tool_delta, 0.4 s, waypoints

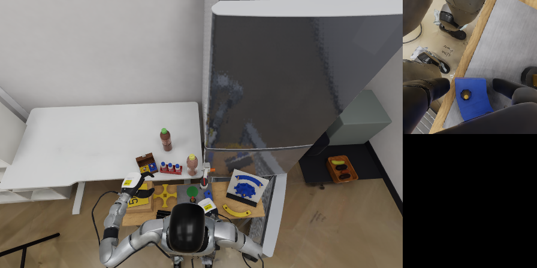R 31 1331 278, -25 97 -7, -46 -6 88, 57, tips -18 88 193, -20 158 200, -18 100 111, -38 101 108, -57 105 101. L -235 1132 396, 71 66 25, -9 -27 96, 54, tips 10 88 195, 11 157 199, 12 102 112, 31 108 109, 50 113 101. Camera 1278, 2 85 53, 100 -2 0

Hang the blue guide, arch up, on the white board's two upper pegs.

R501499501501500499443t500507497i501489497m500500500l500500500 L499500500500500500506t500500500i500498500l500500500
